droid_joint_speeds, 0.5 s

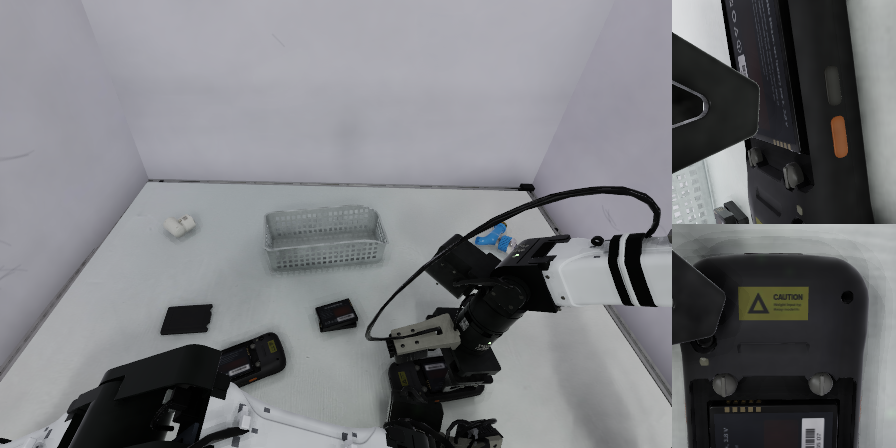R joints 45 93 53 -40 -10 -55, 196 -169 47, -1 24 -97, 98 18 4, 65. L joints -89 144 108 -35 -60 21, 156 -114 36, 87 -14 -48, -47 8 -88, 0. Camera -86 4 589, 76 0 -65, 2 -100 2

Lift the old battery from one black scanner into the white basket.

[0.00, 0.11, 0.00, 0.00, 0.01, 0.00, 0.31, 0.00, 0.01, 0.03, -0.03, 0.01, -0.01, 1.00]
